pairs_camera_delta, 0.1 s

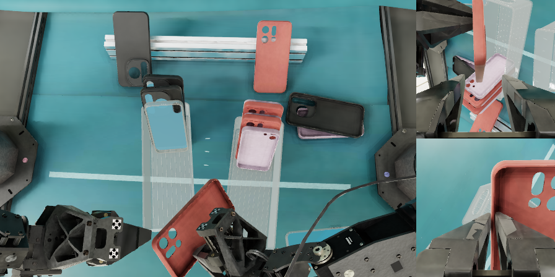R -9 176 548, -67 17 72, -48 -84 -25, 2. L -102 131 489, 71 21 67, -71 16 69, 33. Camera 790, -2 -28 -96

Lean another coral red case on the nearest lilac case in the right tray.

R: position x=-2 y=+2 z=-4 rotation rx=-0.1 ry=-0.6 rz=-0.2 grip=-2 | L: position x=+1 y=+3 z=-5 rotation rx=-0.5 ry=+0.5 rz=+0.0 grip=+1
